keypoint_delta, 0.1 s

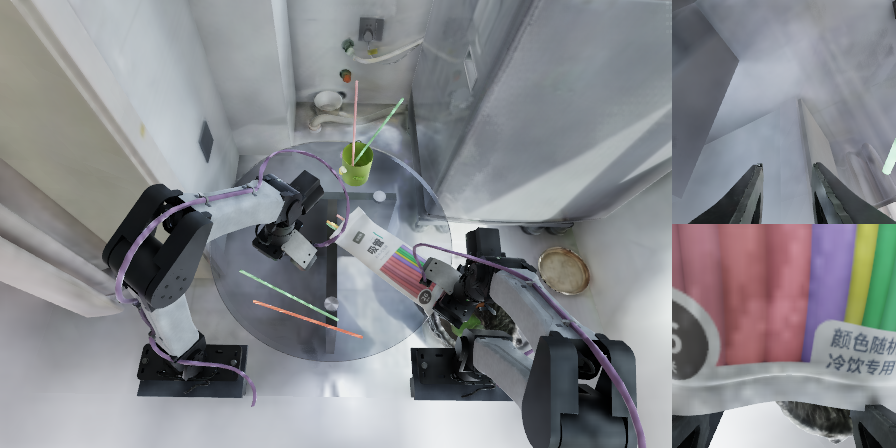R 271 837 236, -11 99 9, 60 -1 80, 70. L -124 812 356, -19 98 9, -51 -2 -86, 25. Camera 859, 2 89 45, 100 -2 0

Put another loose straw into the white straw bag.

R500500500503500504497500496 L441493463503502506505497515
